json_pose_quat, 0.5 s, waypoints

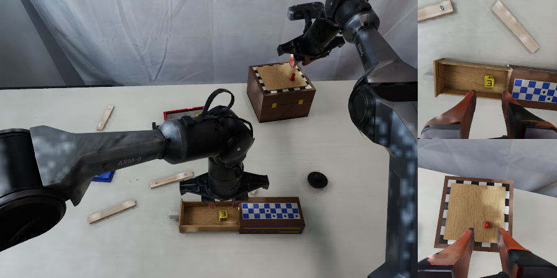R 577 -286 183, 48 9 -87, 18 -98 0, 26. L 219 -61 83, 8 0 -100, 4 -100 0, 33. Camera -75 -37 592, 68 0 -73, -3 -100 -3
{"right": {"position": [0.577, -0.286, 0.183], "rotation": [0.024, -0.963, -0.089, -0.254], "gripper": 0.026}, "left": {"position": [0.219, -0.061, 0.083], "rotation": [0.001, -0.999, -0.020, -0.040], "gripper": 0.033}}

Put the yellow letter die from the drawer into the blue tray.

{"right": {"rotation": [0.024, -0.963, -0.090, -0.253]}, "left": {"position": [0.220, -0.059, 0.029], "rotation": [-0.001, -0.999, -0.019, -0.040], "gripper": 0.034}}
